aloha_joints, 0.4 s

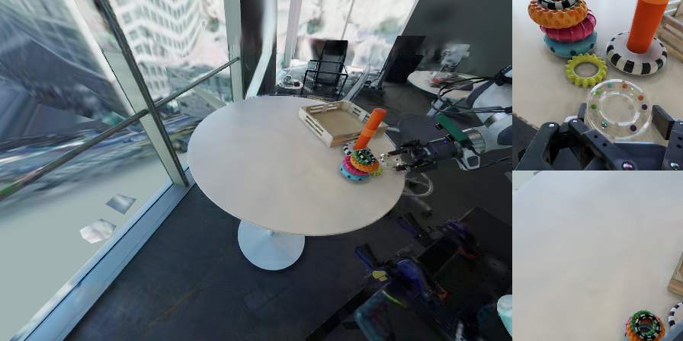R joints -23 31 -21 -130 79 113 24, 456 -192 17, 52 63 -58, 77 -64 0, 82. Camera 279 510 466, 60 -34 -72, -47 -88 2
[-0.404, 0.541, -0.361, -2.268, 1.384, 1.964, 0.420, 0.93]

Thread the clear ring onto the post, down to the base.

[-0.396, 0.483, -0.373, -2.291, 1.350, 1.965, 0.463, 0.64]
